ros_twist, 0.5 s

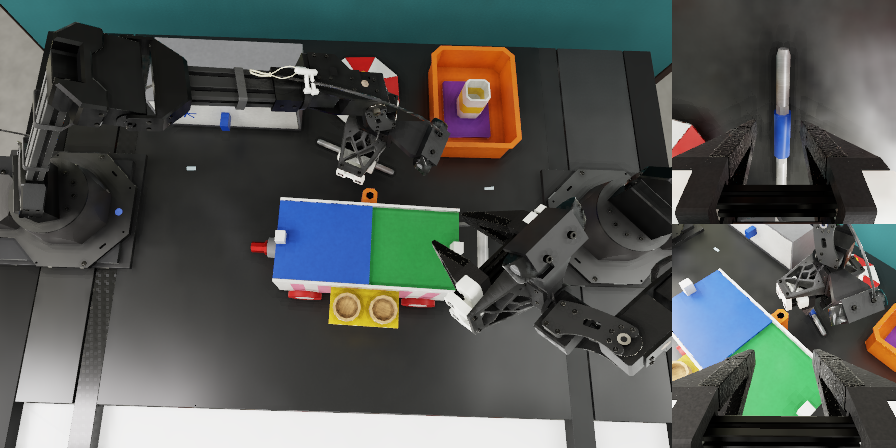R -84 -131 252, 62 58 -53, 69 -72 3, 47. L 111 -38 28, 1 -3 -100, -92 39 -2, 33. Camera -219 13 791, 26 0 -97, 3 -100 1

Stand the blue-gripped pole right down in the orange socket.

right_twist: {linear: {x: 0.000, y: 0.000, z: 0.000}, angular: {x: 0.00, y: 0.00, z: 0.00}}
right_gripper: {position: 0.046}
left_twist: {linear: {x: -0.001, y: 0.001, z: 0.000}, angular: {x: 0.00, y: 0.00, z: 0.00}}
left_gripper: {position: 0.033}
